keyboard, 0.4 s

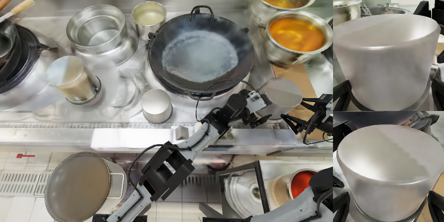R 451 561 260, -62 33 71, 75 -3 66, 98. L 346 576 284, 92 18 35, 35 4 -94, 98. Camera 709, -4 91 42, 100 5 0

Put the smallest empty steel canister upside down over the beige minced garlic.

R> d6 r23 s16 k2 e2 L> a15 r10 s23 k2 j2
